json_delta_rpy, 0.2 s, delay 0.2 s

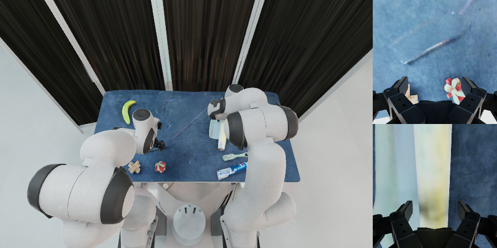R 558 -229 29, -1 0 -100, -21 -98 0, 70. L 341 200 123, -2 2 -100, -24 -97 -2, 85. Camera -83 8 1139, 49 1 -87, 1 -100 0

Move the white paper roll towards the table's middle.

{"right": {"position": {"x": 0.4, "y": 0.1, "z": 0.1}}, "left": {"rotation": {"roll": -0.1, "pitch": 0.0, "yaw": 0.4}}}
